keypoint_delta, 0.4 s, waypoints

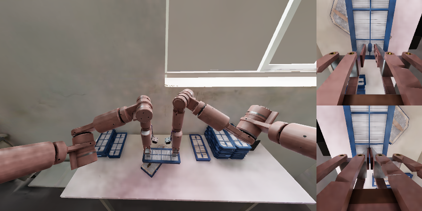R 80 548 366, 0 100 0, 3 0 100, 2. L -63 543 371, 0 100 1, -3 1 -100, 19. Base. Camera 645, -1 53 85, 100 2 0

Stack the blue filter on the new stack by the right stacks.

R500500500500500505500500496 L498497500500500496501500505 B500500500
